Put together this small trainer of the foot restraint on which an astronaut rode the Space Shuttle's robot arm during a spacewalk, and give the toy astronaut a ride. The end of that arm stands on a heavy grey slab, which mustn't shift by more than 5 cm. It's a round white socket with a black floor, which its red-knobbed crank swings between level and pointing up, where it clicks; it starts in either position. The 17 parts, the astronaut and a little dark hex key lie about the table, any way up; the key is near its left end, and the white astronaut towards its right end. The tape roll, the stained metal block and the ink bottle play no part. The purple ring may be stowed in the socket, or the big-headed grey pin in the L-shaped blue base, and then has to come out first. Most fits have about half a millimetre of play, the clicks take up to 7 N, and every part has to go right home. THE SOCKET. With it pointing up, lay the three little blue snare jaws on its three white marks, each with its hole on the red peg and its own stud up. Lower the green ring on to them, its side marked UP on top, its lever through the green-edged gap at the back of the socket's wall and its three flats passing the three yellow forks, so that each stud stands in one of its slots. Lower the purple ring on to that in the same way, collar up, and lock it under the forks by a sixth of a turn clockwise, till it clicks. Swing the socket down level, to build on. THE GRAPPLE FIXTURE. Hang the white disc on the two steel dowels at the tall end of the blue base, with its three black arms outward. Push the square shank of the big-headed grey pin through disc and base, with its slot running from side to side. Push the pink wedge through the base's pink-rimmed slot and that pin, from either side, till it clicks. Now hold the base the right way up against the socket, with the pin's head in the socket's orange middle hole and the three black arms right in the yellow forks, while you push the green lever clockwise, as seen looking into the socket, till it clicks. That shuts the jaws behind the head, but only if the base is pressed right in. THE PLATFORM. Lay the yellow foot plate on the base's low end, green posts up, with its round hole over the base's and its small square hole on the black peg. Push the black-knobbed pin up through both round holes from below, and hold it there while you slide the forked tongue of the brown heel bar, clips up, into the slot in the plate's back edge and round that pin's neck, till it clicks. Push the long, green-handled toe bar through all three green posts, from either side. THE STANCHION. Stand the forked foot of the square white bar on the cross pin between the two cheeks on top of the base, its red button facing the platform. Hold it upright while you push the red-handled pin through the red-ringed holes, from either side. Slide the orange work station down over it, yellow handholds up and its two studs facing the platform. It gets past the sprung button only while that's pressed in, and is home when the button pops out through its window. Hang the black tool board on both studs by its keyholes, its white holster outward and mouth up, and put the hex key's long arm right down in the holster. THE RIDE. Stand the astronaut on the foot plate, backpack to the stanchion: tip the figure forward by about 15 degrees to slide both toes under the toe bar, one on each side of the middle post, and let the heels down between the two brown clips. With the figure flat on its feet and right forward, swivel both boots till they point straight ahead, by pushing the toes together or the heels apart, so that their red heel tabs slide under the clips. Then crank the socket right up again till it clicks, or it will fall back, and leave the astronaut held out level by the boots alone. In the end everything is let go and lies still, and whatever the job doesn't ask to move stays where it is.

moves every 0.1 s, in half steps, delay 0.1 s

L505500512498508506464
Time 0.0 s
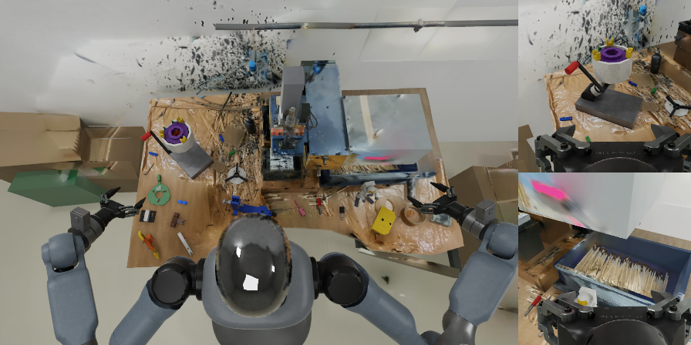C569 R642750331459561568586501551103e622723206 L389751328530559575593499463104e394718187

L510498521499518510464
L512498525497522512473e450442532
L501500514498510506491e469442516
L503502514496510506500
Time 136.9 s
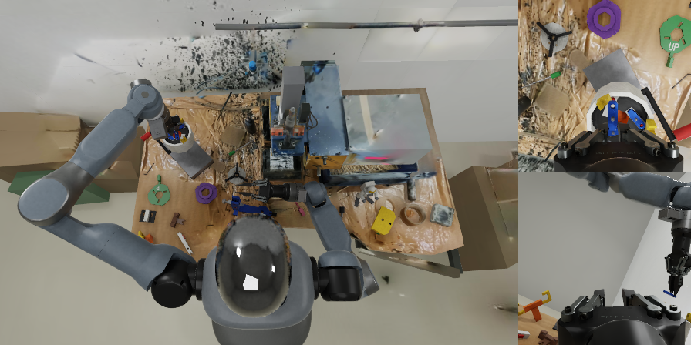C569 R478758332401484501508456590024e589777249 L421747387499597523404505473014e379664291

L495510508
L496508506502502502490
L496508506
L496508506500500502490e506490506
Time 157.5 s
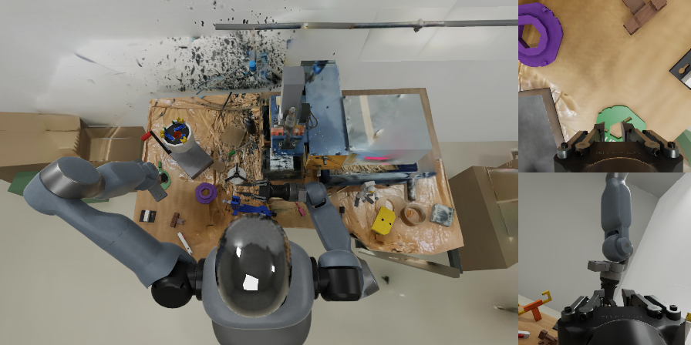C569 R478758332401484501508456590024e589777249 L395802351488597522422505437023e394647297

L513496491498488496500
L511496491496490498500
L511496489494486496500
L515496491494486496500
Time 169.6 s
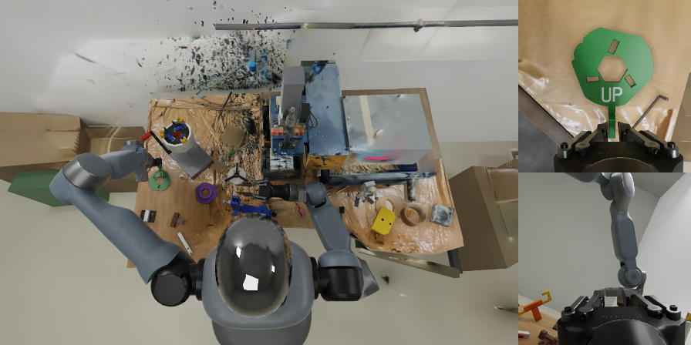C569 R478758332401484501508456590024e589777249 L382818381497596529401500489013e388670308

L500500498500500500490
L500500498500500500490
L500500498500500500490
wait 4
L498458498500498502490
L496416496502494504490
L496388504506486506490
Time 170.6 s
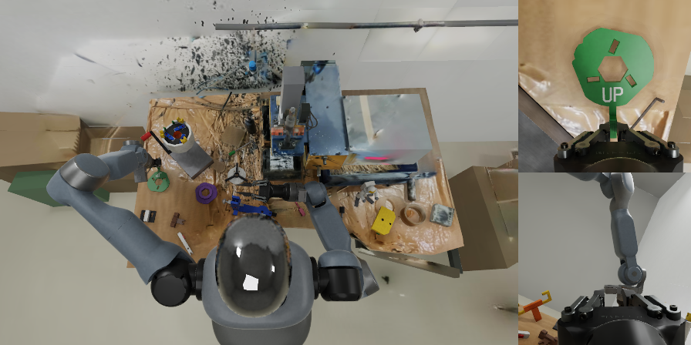C569 R478758332401484501508456590024e589777249 L382813380495596529401499487010e388667306

L496392496506480506490
L498394494507478508490
L496394494507476508490e497446440
L500392500507474508490e500450444
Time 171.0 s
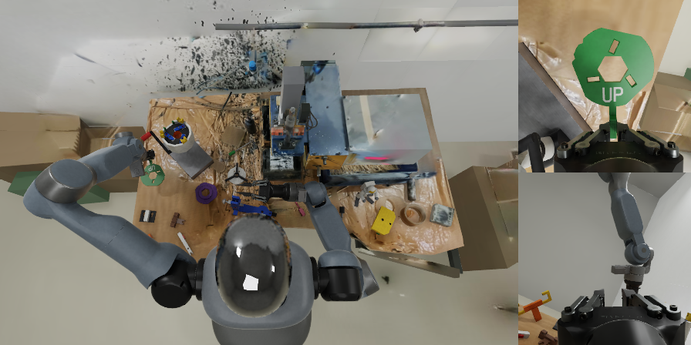C569 R478758332401484501508456590024e589777249 L379791379485594531404494472010e388653295

L502392504508472505490
L507390508506470504490
L505390510504468504490
L509396515502468502490
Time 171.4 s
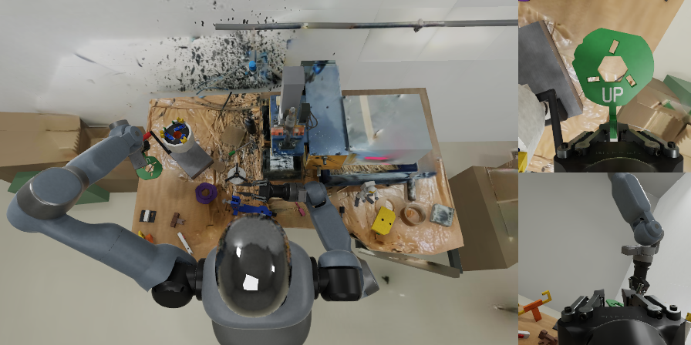C569 R478758332401484501508456590024e589777249 L379771378475592529413492451010e391643287

L514402523502468500490
L518416531500468496490e529480512
L525424538497468492490e528490524
L523452536497476492490
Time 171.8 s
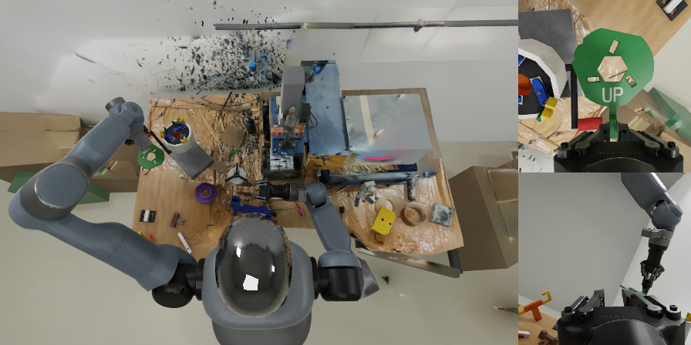C569 R478758332401484501508456590024e589777249 L383753380471593521427493432010e398637287

L517474535500486496490
L514488525498490494490
L516486525496490494490
L514484527498488494490
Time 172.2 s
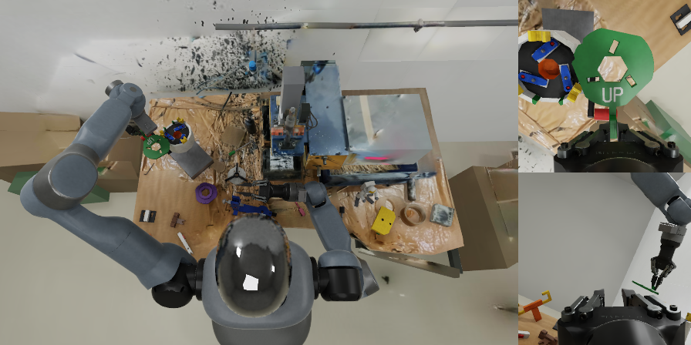C569 R478758332401484501508456590024e589777249 L388748386474596515436494423010e402637293

L512488523500492496490
L512494521498494496490
L518498523496494494490
L518498529498494494490
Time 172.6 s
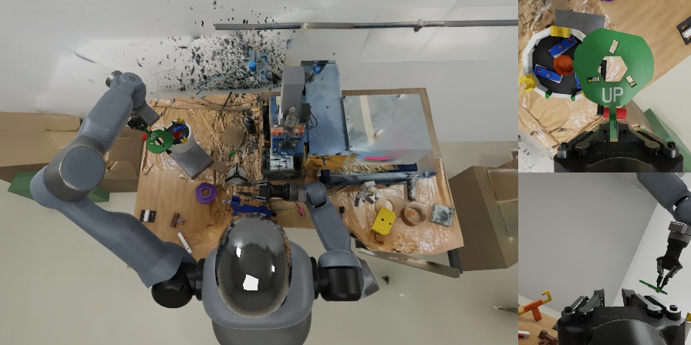C569 R478758332401484501508456590024e589777249 L391747389477597512440495420010e404638297

L516498529498494494490
L516500529498496494490
L516500527498496494490
L514500523498494494490e500524524
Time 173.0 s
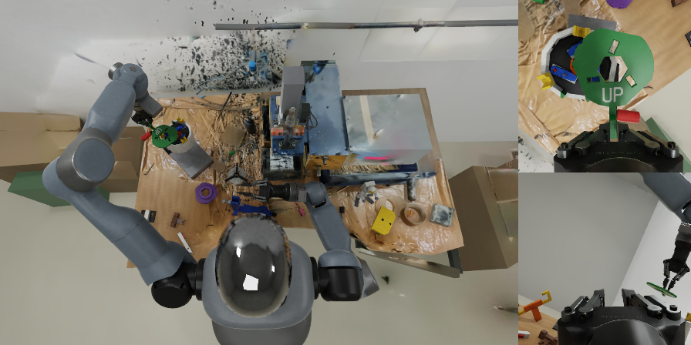C569 R478758332401484501508456590024e589777249 L394748394481598508443496418010e406642303

L510498519e497520516
L509502517500498496490
L509506515
L507510513498498498490
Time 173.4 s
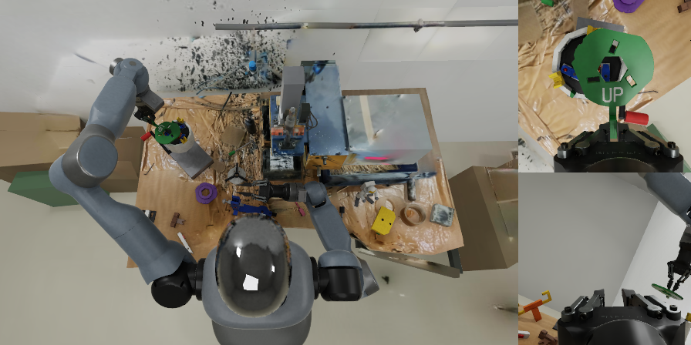C569 R478758332401484501508456590024e589777249 L396749397483598506444496417010e407645307

L509508513
L507506513500500496490
L509504511
L505504510498498498490
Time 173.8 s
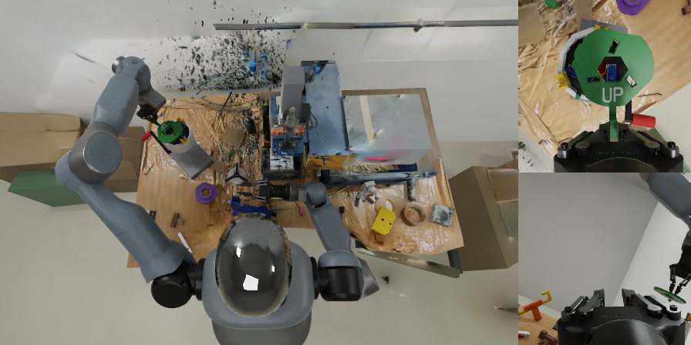C569 R478758332401484501508456590024e589777249 L397751399485599505444496417010e408647310

L507506510
L507504512
L507504510500500498490
L507504510
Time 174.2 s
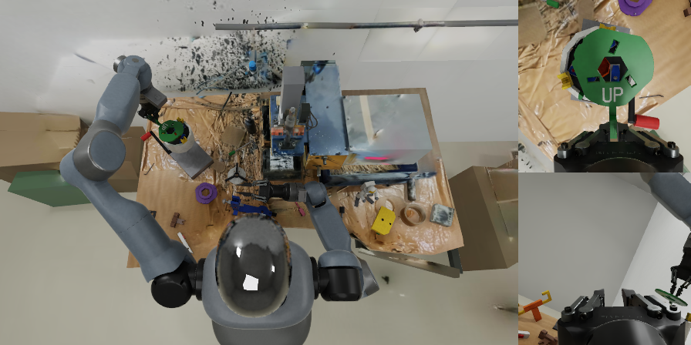C569 R478758332401484501508456590024e589777249 L398752400486599504445495417010e408649311

L505504510500498498490
L507502510
L507504510500500498490
L507504510
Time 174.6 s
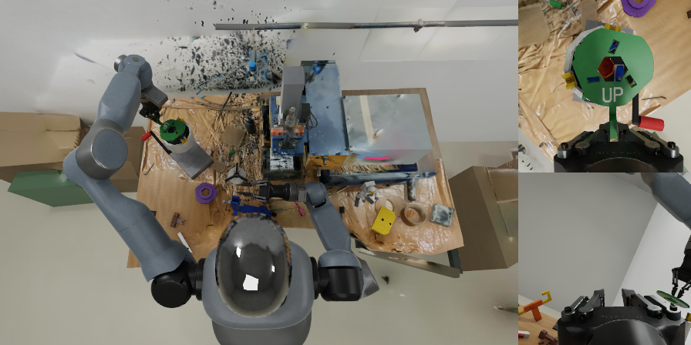C569 R478758332401484501508456590024e589777249 L399753401487599503446496416010e409650313

L507504510500500498490
L507504510
L504502506
L504500504
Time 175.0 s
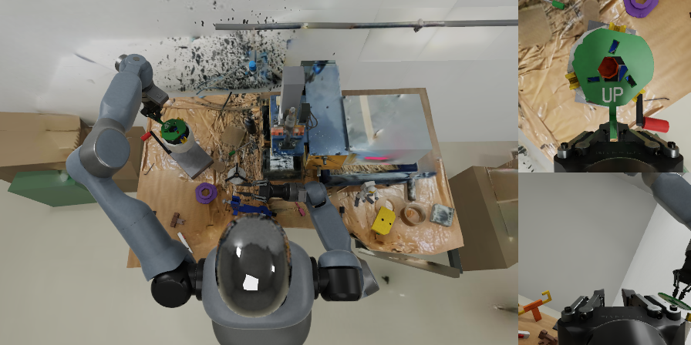C569 R478758332401484501508456590024e589777249 L399754402488599503446496416010e409651314

L504498504
L504498504
L504498504
L504498504
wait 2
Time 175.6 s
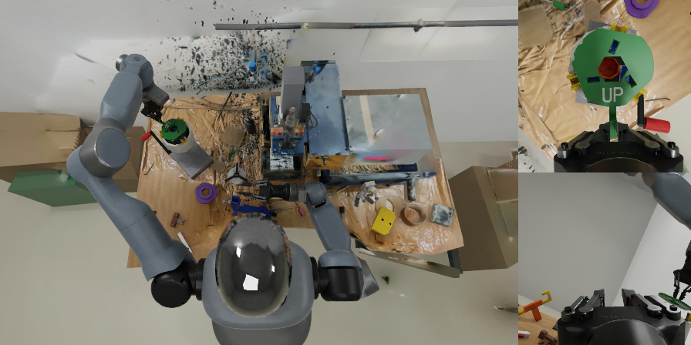C569 R478758332401484501508456590024e589777249 L400754403488599503445496416010e409651314

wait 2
L502502500
L504506500
L504508500
L504508498
L502508500
L500508500
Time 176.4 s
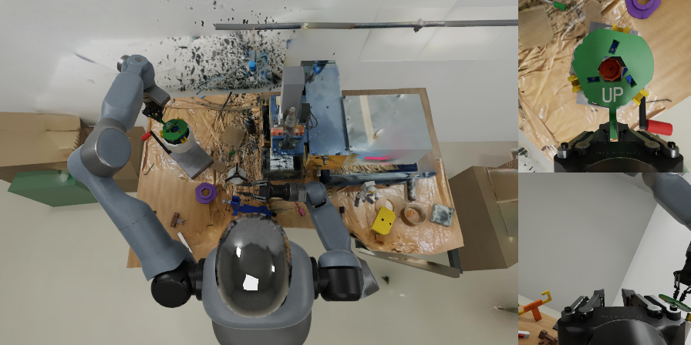C569 R478758332401484501508456590024e589777249 L401755403488599503446496416010e410652315

L498508500
L498508500
L498510498
L496508500
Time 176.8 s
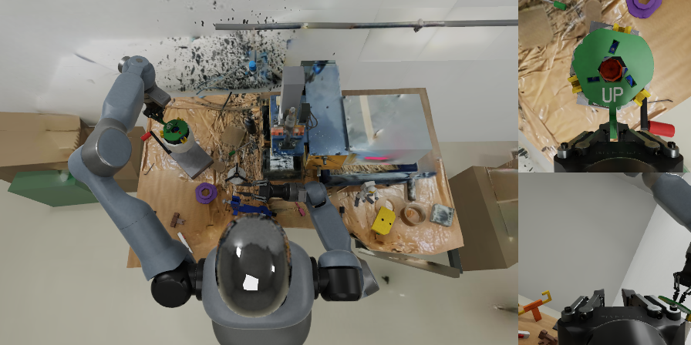C569 R478758332401484501508456590024e589777249 L401756403488599503445496416010e410652315

L492504503
L490500505
L490500505
L494496504506500506490
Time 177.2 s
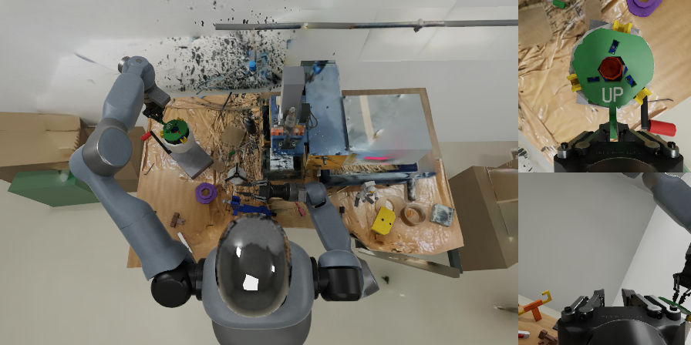C569 R478758332401484501508456590024e589777249 L400757403488599503445496416010e410652315

L496492504511500511490
L500490500511500509490e492478479
L500490500511500509490e490480477
L500490500513500511490
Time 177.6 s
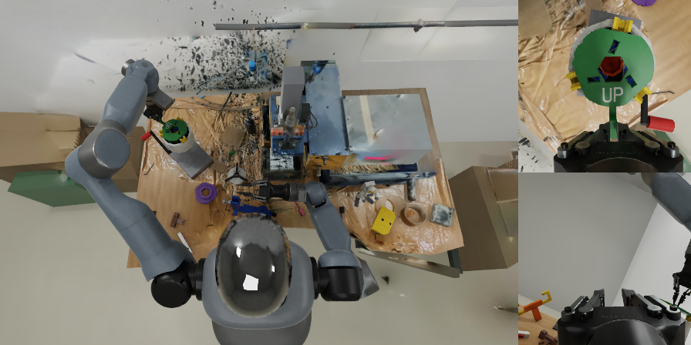C569 R478758332401484501508456590024e589777249 L399756404482598509446498416010e409650313

L500490500513502511490
L502494498506502506490
L504498496
L502502496
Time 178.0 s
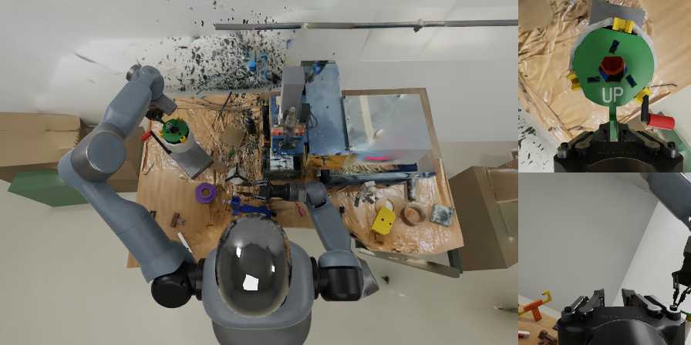C569 R478758332401484501508456590024e589777249 L400755404477596515445500416010e409646310

L502504498
L502504498
hold
hold
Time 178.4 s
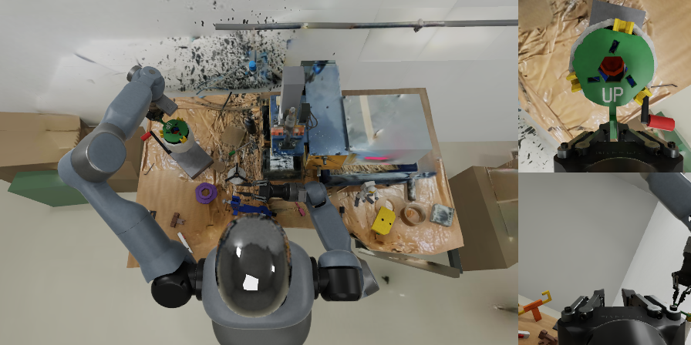C569 R478758332401484501508456590024e589777249 L400756404477596516445500416010e409646310

hold
L500504498
L500508498
L498510498
L498512498
L498512498
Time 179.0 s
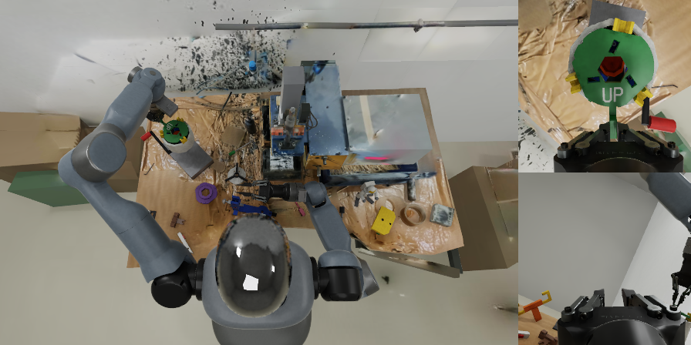C569 R478758332401484501508456590024e589777249 L400757404477596516445500416010e409646310

L498508498
L498508498
L498510500
L498512500
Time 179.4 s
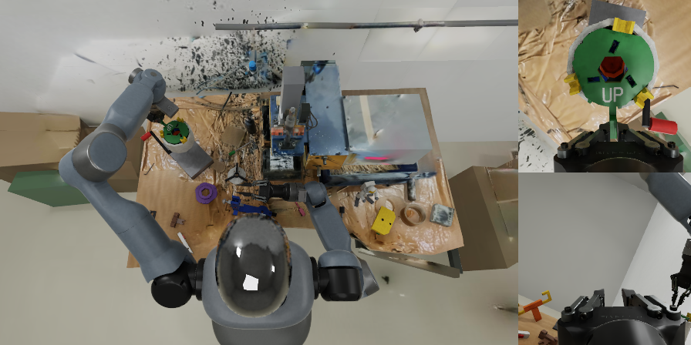C569 R478758332401484501508456590024e589777249 L400758403477596516445500416010e409647310

L498512498
L498510498
L498512498
L500512498
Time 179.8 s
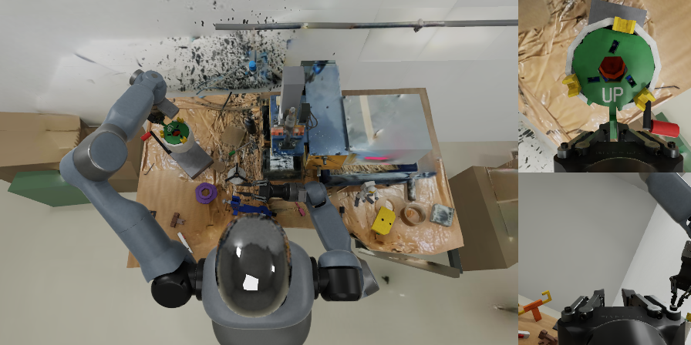C569 R478758332401484501508456590024e589777249 L400760403476596516445500416010e409648311

L500512498
L500510498
L500510498
L500508498
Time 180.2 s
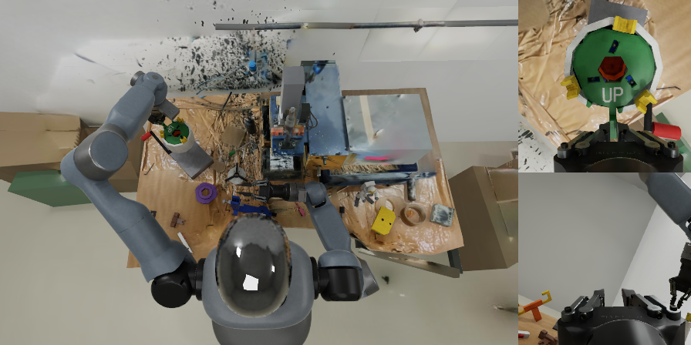C569 R478758332401484501508456590024e589777249 L400761403476596516445500416010e409648311

L500508498
L500508498
L500508498
L500508498
L500508498
L500508498
L500500500
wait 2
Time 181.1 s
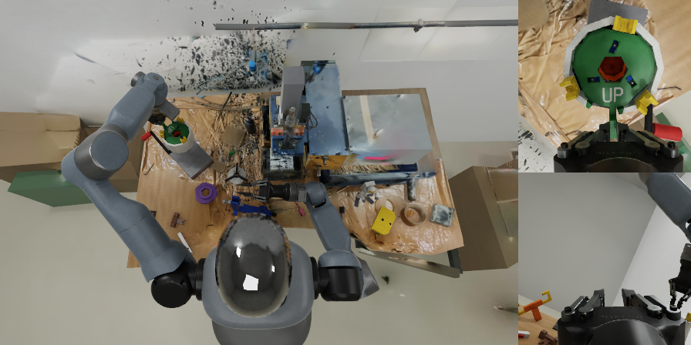C569 R478758332401484501508456590024e589777249 L400762404476596516445500416010e409648312

hold
L500500500500500500514
L500500500500500500509
L500500500500500500507
hold
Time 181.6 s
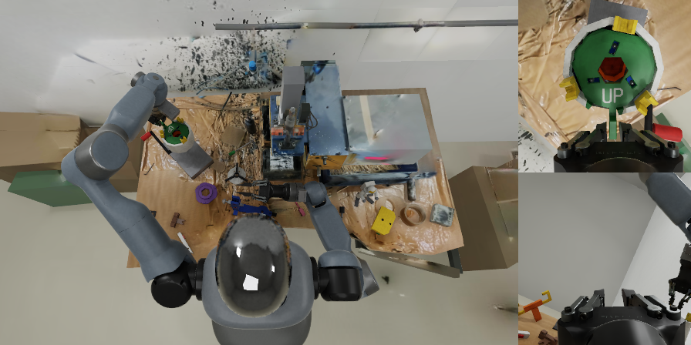C569 R478758332401484501508456590024e589777249 L400762403476596516445500416018e409648311

hold
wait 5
L510458493500500500534
L521418486500500500534
L541402483502498498524
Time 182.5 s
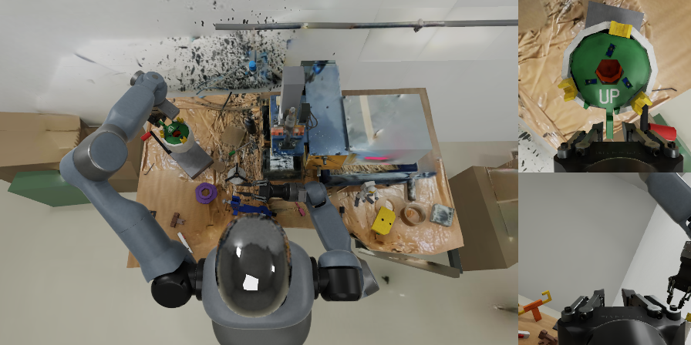C569 R478758332401484501508456590024e589777249 L401755402476596515446500416044e409645309

L554416470500496496508
L544460473
L529492482500500498500e493494488
L523514480498498496500e492504497
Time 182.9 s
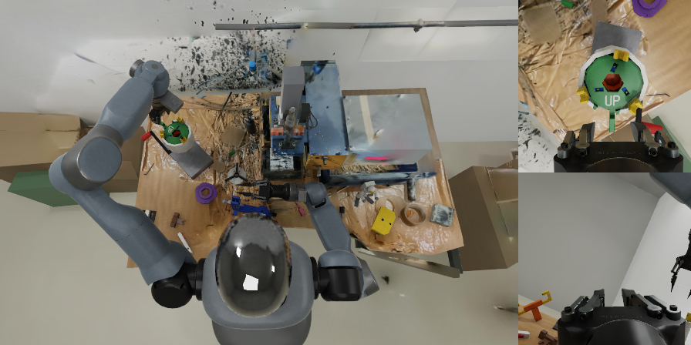C569 R478758332401484501508456590024e589777249 L410745397478596514447501415052e410639303

L523512482
L525510484498498498500
L525508488
L521508488498498498500
